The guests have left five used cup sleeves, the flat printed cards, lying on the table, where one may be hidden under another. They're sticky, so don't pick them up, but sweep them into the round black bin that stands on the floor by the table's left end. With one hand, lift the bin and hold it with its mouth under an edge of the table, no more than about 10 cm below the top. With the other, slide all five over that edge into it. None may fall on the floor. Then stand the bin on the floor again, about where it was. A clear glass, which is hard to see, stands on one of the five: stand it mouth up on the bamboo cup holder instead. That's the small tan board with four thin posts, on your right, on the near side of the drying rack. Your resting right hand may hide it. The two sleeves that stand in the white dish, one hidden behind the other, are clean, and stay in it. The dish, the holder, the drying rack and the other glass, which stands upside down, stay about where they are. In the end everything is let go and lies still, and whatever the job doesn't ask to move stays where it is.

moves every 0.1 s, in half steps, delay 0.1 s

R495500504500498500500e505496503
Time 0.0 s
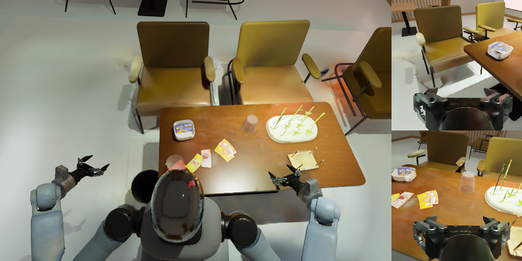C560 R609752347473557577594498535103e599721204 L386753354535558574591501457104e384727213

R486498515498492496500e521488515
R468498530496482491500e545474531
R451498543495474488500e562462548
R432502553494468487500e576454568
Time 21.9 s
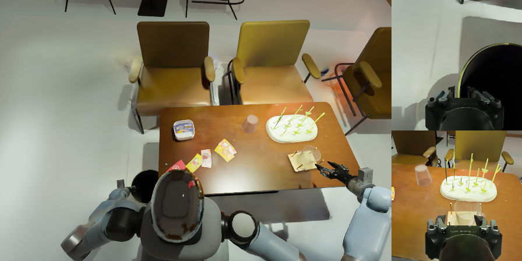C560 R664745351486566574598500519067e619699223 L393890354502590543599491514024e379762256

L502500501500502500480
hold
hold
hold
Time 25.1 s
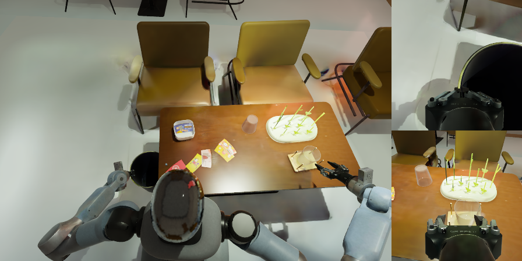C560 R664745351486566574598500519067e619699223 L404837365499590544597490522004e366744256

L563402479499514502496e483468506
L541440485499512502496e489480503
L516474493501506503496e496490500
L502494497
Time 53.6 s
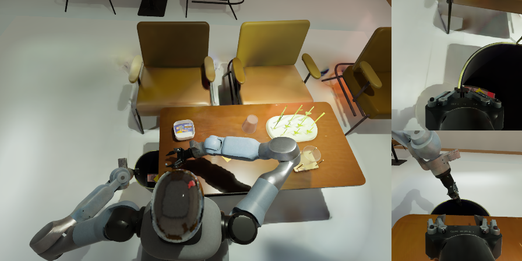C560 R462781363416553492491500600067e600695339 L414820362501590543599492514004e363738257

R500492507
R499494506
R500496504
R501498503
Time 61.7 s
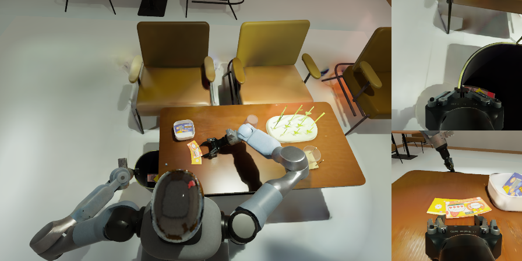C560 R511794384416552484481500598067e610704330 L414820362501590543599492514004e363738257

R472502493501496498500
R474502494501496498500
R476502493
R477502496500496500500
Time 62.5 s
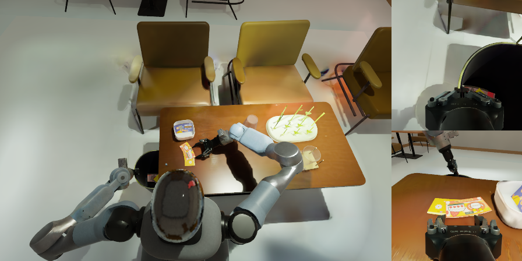C560 R500794381417552480476500597067e605703335 L414820362501590543599492514004e363738257

R476502493
R476502493
R475502492500498500500
R471502490500496500500
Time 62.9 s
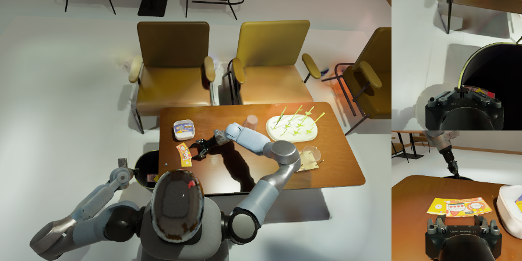C560 R495794380418552479475500597067e602703337 L414820362501590543599492514004e363738257

R472502493
R476502493500496500500
R479502492
R484502495
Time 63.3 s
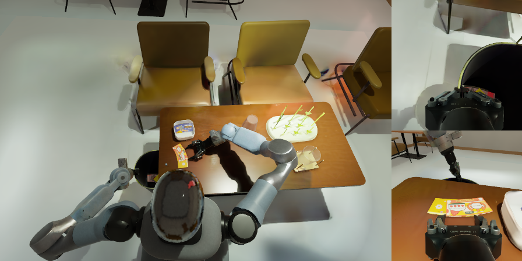C560 R489794378418552476472500596067e600703339 L414820362501590543599492514004e363738257

R488502497
R486502496500498500500
R484500495
R486500496
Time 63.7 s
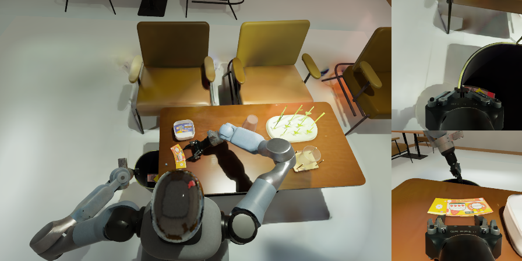C560 R486794377418552475471500596067e599703340 L414820362501590543599492514004e363738257

R489500498502498501500
R489500496
R490502497
R492502498
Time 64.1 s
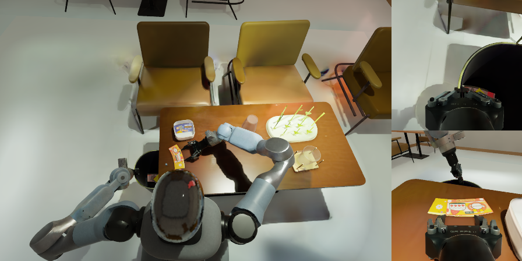C560 R484794377419552475470499595067e597703341 L414820362501590543599492514004e363738257

R490502497
R490502497
R489502496500498500500
R490502497
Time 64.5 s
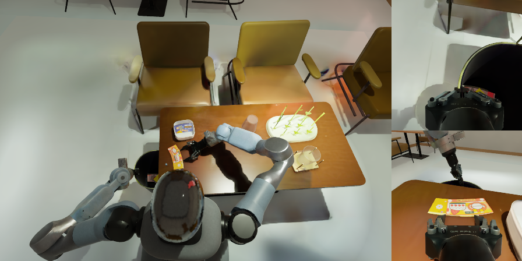C560 R483794376419552474470499595067e597703341 L414820362501590543599492514004e363738257

R489500498
R491500499
R489502498500498500500
R494502499
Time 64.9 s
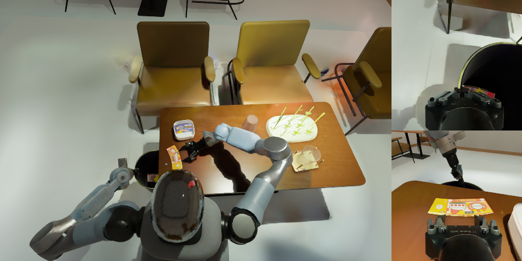C560 R481794375419552474469499595067e596704342 L414820362501590543599492514004e363738257

hold
hold
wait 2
R490500497
R479500492500498500500
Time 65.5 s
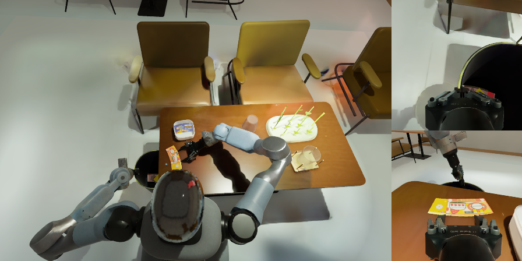C560 R480794375419552473468499595067e595704343 L414820362501590543599492514004e363738257

R478500490
R477502489
R476502490500496500500
R469500486
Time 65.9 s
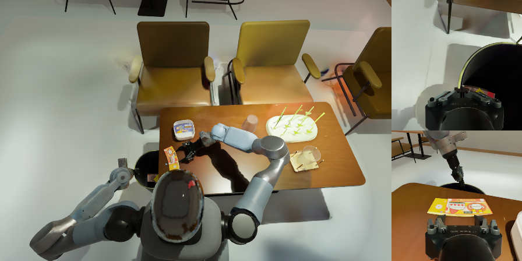C560 R476794374419552472467499594067e593704344 L414820362501590543599492514004e363738257

R474502489
R477502489500496500500
R472502484
R471502486500496500500
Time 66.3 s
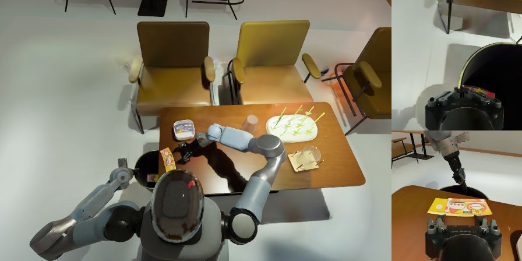C560 R470794372420552470465499593067e590705346 L414820362501590543599492514004e363738257

R473502487500496500500
R471502486498496499500e476494514
R480502491e480492511
R482502492501496498500
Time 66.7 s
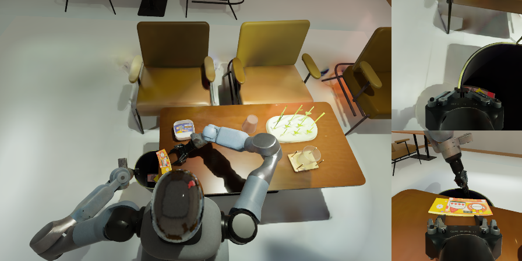C560 R465794369421552468462500593067e586705348 L414820362501590543599492514004e363738257

R479500492
R472500488501496498500
R473502487500496500500
R471502486500496500500
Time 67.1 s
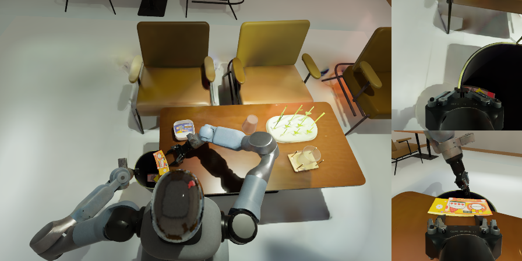C560 R460794367422552466460500592067e582704350 L414820362501590543599492514004e363738257

R482502492
R480502491500496500500
R477500489
R472502484500496500500
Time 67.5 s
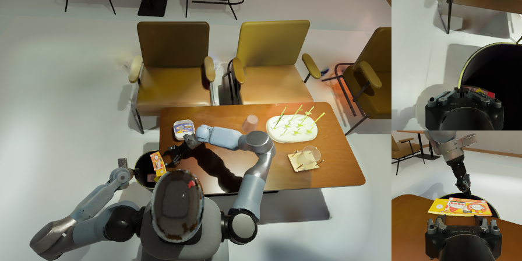C560 R456794366422552465458499591067e579705351 L414820362501590543599492514004e363738257

R474502485
R472502484500496500500
R482502487
R481502489
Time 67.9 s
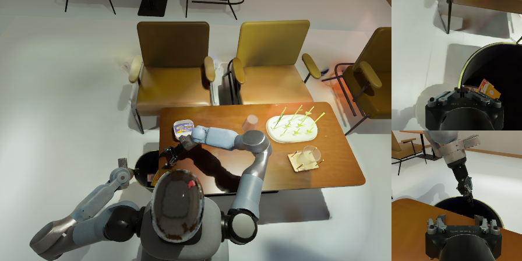C560 R451794363423552463456499590067e576705352 L414820362501590543599492514004e363738257

R478502490501498498500
R472502484
R475502483
R477500484
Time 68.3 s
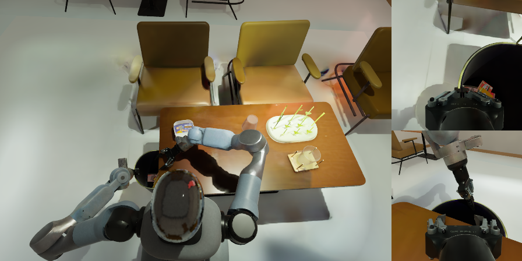C560 R446794361423552462455499589067e573706353 L414820362501590543599492514004e363738257

R480500486
R489486491
R498476499
R502476501e511500497
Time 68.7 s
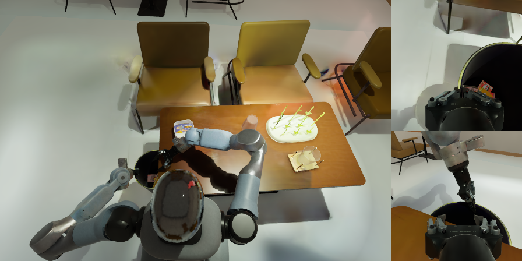C560 R444793359424553462455499589067e571706354 L414820362501590543599492514004e363738257

R507476504e515500495
R510474503
R511472504
R512470507
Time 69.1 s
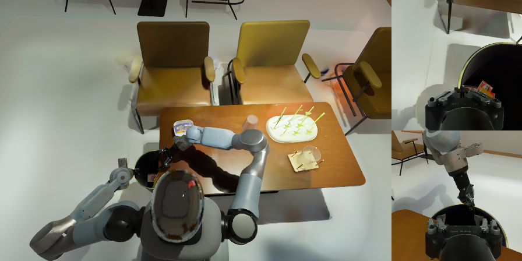C560 R445789360424552462455499589067e574704353 L414820362501590543599492514004e363738257

R509476505
R503486502
R500494500
hold
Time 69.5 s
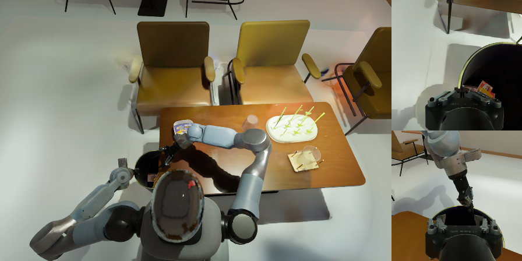C560 R446785360424552462455499589067e576702352 L414820362501590543599492514004e363738257

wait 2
R505496503e503500499
R521496512499502502500e518502492
R541494524499508502500e540504484
R563494535496514502500e562508474
